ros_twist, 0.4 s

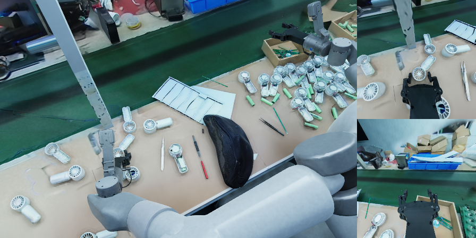R 564 -229 152, 96 14 -26, 13 -99 -3, 70. L 419 565 28, 71 -21 -67, -29 -96 0, 57. Camera -8 545 903, 45 -24 -86, -48 -88 0

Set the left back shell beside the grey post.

right_twist: {linear: {x: 0.000, y: 0.000, z: 0.000}, angular: {x: 0.00, y: 0.00, z: 0.00}}
right_gripper: {position: 0.070}
left_twist: {linear: {x: -0.015, y: -0.014, z: 0.085}, angular: {x: 0.35, y: 0.28, z: -0.23}}
left_gripper: {position: 0.056}
